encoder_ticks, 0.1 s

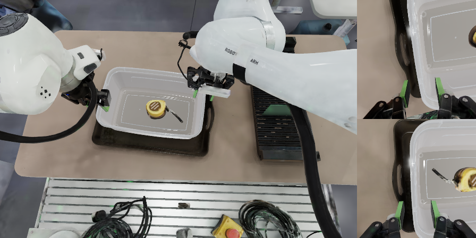R joints 33 17 -3 -102 17 111 -151, 489 -47 112, -24 17 -96, 10 98 15, 46. L joints -3 -14 -10 -141 -12 129 1, 438 277 113, -1 -14 -99, -9 -99 14, 46. Camera 150 18 759, 37 1 -93, 3 -100 0
2427,2244,2015,890,2247,3316,329,46,2009,1892,1936,447,1910,3511,2061,46

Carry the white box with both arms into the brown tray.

2419,2236,2009,927,2240,3266,334,46,2012,1867,1942,475,1918,3453,2058,46
